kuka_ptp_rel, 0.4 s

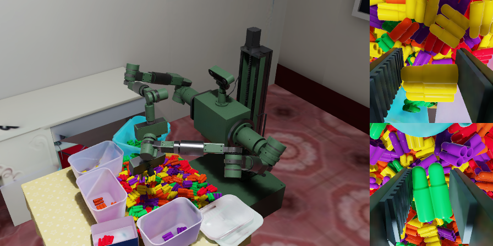R joints 23 93 12 -78 -69 -103 3, 490 -19 168, 0 3 -100, -99 13 0, 30. L joints -38 75 32 -67 33 -79 53, 609 121 157, -5 -32 -95, 100 -3 -4, 42. Torso joints 208. Base. Camera 1170 1265 1306, -46 -68 -56, -83 56 0

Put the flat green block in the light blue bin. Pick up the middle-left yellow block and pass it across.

R: PTP_REL {A1 0.40, A2 -2.66, A3 0.94, A4 -3.17, A5 0.94, A6 -1.23, A7 -4.14}
R: GRIP(17.1)
L: PTP_REL {A1 0.00, A2 -1.21, A3 -1.76, A4 -3.16, A5 -0.04, A6 6.13, A7 -1.66}
L: GRIP(28.9)
